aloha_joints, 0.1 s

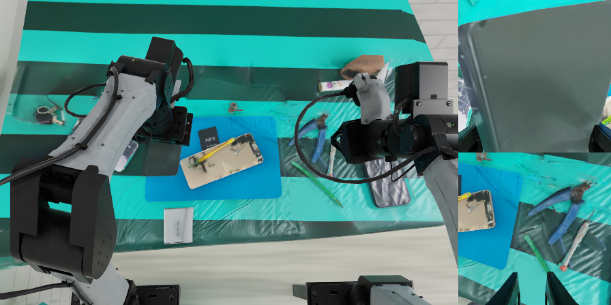R joints -1 75 63 -58 -20 -9, 284 -177 170, 33 33 -89, 25 -93 -25, 20. L joints -14 107 78 -62 -3 -8, 330 158 70, 0 5 -100, -11 -99 -5, 75. Camera 53 27 814, 31 -1 -95, -2 -100 0
[-0.243, 1.871, 1.369, -1.086, -0.048, -0.131, 0.77, -0.011, 1.311, 1.100, -1.011, -0.344, -0.161, 0.21]

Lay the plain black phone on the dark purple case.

[-0.134, 1.816, 1.343, -1.072, -0.036, 0.012, 0.34, -0.011, 1.311, 1.100, -1.011, -0.344, -0.161, 0.21]
